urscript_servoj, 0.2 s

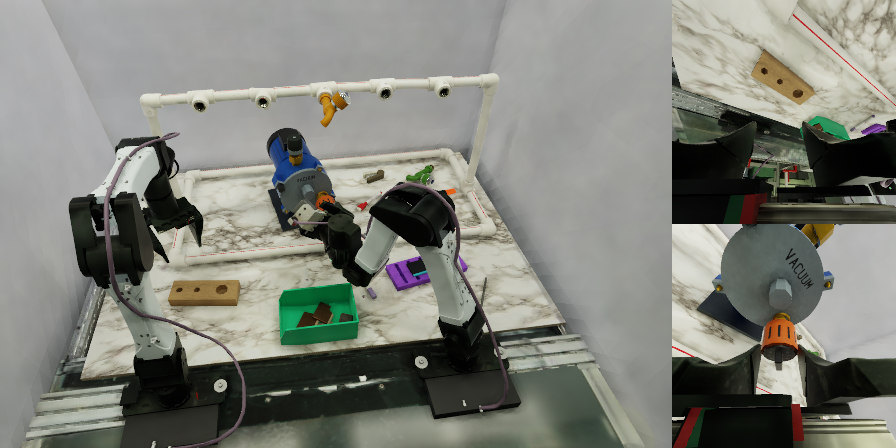R joints 44 117 41 76 33 -48, 403 -63 122, 98 21 -1, 14 -65 75, 52. L joints 0 98 89 -81 0 -31, 277 291 170, 0 1 -100, 52 -85 0, 72. Camera -425 22 886, 71 -9 -70, -12 -99 0
servoj([0.7750, 2.0434, 0.7133, 1.3249, 0.5719, -0.8415]) # right
rq_move(101) # right
servoj([0.0001, 1.7024, 1.5471, -1.4165, 0.0008, -0.5415]) # left
rq_move(41) # left

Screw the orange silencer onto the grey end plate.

servoj([0.7775, 2.0490, 0.7132, 1.3327, 0.5751, -0.9079]) # right
rq_move(223) # right
rq_move(39) # left
